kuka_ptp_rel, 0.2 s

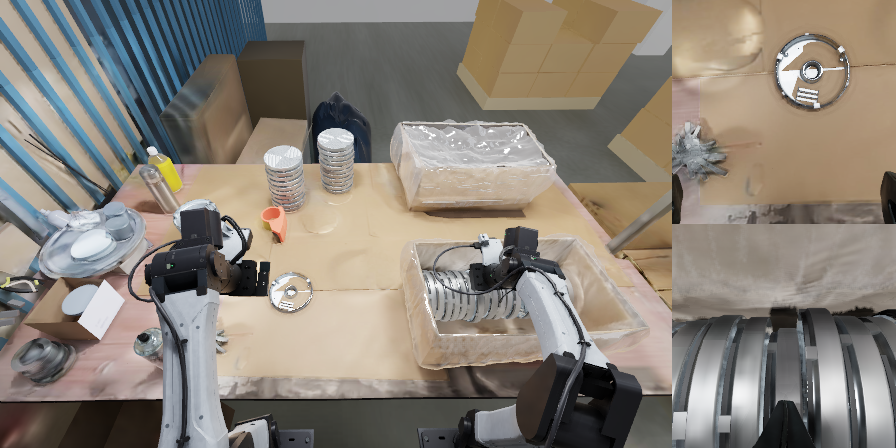R joints -17 87 71 -46 -8 -16, 360 -317 153, 48 0 -88, 1 -100 0, 0. L joints 12 77 98 -84 6 12, 275 271 297, 46 -1 -89, -3 -100 0, 98. Camera -43 69 838, 66 0 -75, -1 -100 0

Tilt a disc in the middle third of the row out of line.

R: PTP_REL {A1 -0.99, A2 -2.18, A3 -0.51, A4 -4.98, A5 0.66, A6 -1.32}
R: GRIP(0.3)
L: GRIP(98.1)
